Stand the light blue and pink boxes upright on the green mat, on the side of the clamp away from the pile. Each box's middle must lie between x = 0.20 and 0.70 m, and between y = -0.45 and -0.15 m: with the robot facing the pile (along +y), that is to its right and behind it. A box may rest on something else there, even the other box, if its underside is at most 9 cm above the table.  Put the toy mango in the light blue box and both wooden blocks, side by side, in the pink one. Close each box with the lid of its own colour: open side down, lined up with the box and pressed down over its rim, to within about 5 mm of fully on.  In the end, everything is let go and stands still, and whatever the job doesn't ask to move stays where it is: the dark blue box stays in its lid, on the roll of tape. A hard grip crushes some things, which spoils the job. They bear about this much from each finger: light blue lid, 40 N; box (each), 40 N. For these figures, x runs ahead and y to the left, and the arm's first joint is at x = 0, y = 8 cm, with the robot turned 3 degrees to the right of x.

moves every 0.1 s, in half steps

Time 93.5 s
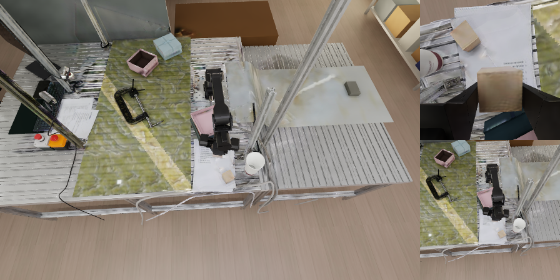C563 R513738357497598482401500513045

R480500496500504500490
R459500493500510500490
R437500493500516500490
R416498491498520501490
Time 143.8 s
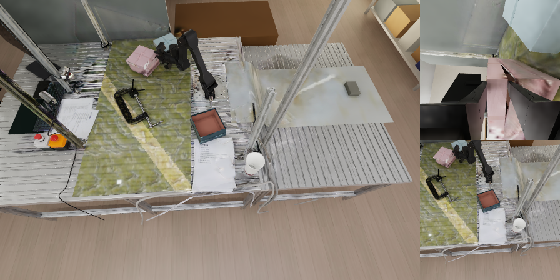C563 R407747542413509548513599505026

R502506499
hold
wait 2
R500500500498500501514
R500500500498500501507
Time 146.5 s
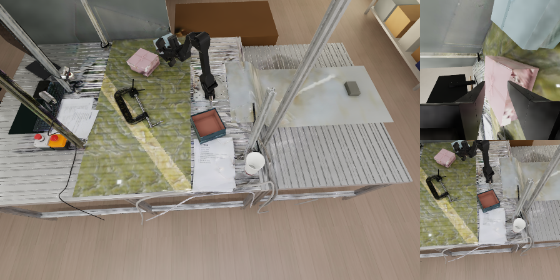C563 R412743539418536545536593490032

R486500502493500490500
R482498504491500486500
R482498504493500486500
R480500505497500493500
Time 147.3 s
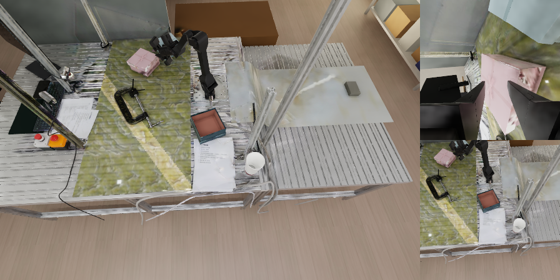C563 R405745541422546542544589486032

R480504505
R478504506
R478504504
R487508502
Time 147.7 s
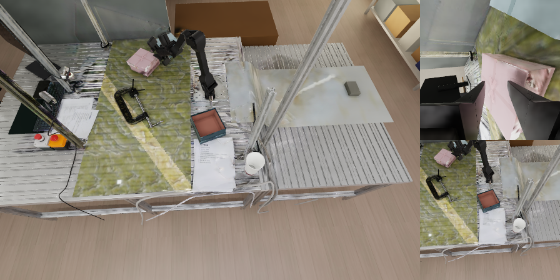C563 R401746542422546543544589486032

R496512502
R500518500
R499518503
R501510502
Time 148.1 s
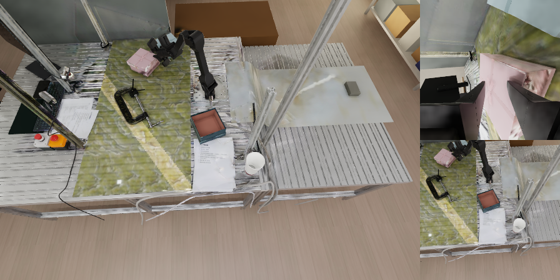C563 R401748542421544543543589487032

R500506500
R502508499
R502496499
R501488497
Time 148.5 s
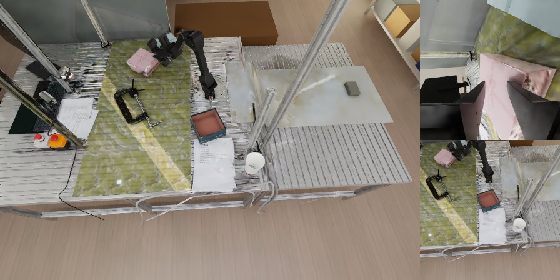C563 R401748542422545543544589487031

R502482499
R500478500
R498474501
R498472501
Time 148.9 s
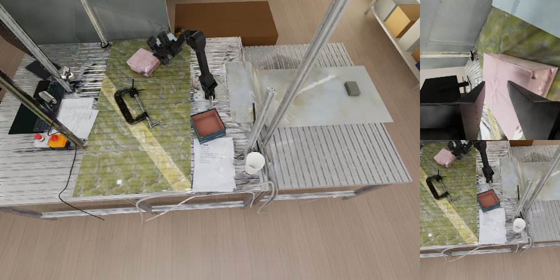C563 R401744542422546543544589486031

R500484500
R500494500
hold
hold
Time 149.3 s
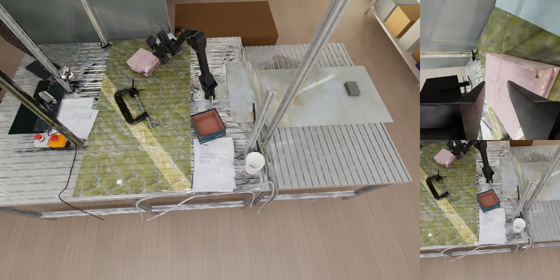C563 R401743542422546543544589486031

R504490498500500500540
R506482495500500500540
R511476495501500502540
R510478493500500500518
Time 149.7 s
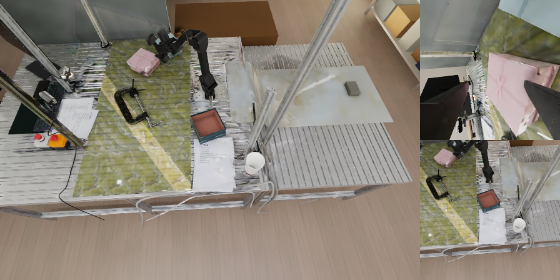C563 R402739541422545543544589486084

R510478493500500500505
R507478492
R508480494
R508478494
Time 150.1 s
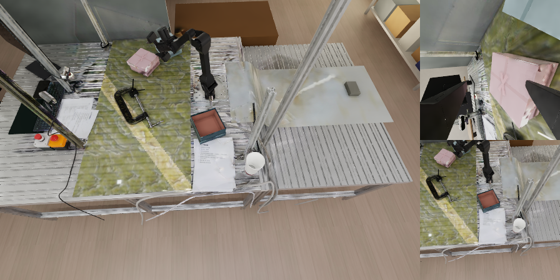C563 R404735540422546543544589486086

R507478492
R508476494
R509476496
R508478494
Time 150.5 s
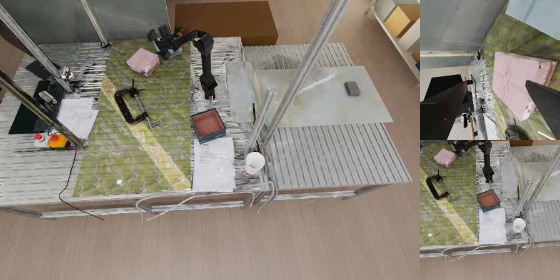C563 R406731539422546543544589486086

R508478494
R508478494
R507486497
R501494497
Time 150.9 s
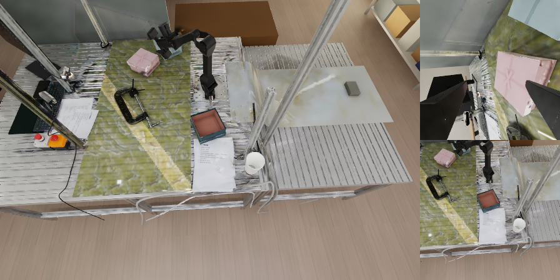C563 R407728538422545543544589486086

hold
hold
hold
hold
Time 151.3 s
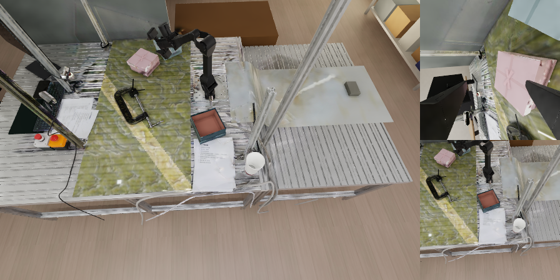C563 R407728538422545543544589486086

hold
hold
hold
hold
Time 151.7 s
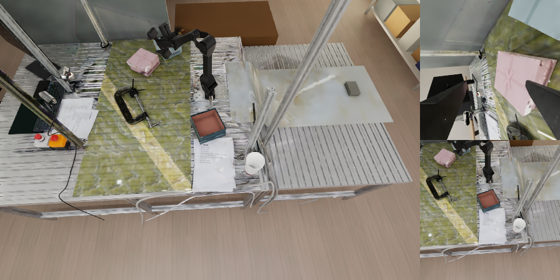C563 R407728538422545543544589486086

hold
hold
hold
hold
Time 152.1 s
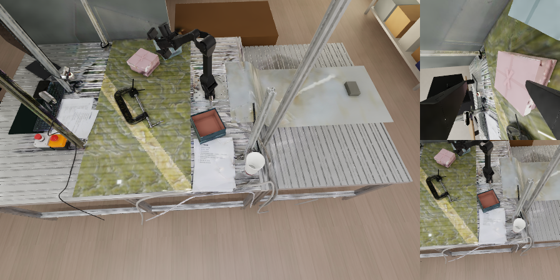C563 R407728537422545543544589486086

done
